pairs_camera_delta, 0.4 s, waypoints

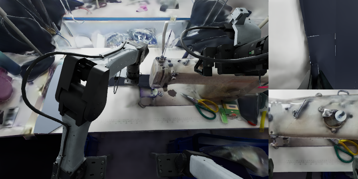R 236 -65 329, -4 2 100, 100 -1 4, 98. L -14 -33 623, -6 44 89, 10 -89 45, 9. Camera 561, 2 -47 -88

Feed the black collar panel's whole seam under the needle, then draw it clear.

L: position x=-51 y=+11 z=-13 rotation rx=+1.6 ry=+6.4 rz=+14.0 grip=-6
